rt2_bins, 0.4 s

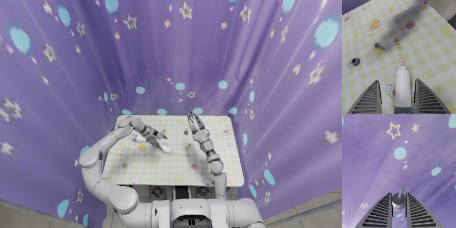R 574 -74 356, 87 38 32, -18 84 -52, 30. L 524 117 96, 1 -50 -86, -89 39 -24, 80. Camera -117 48 1255, 62 1 -78, -2 -100 -3

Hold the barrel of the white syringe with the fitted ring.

0 128 128 128 128 128 128 255 127 131 122 134 126 126 85
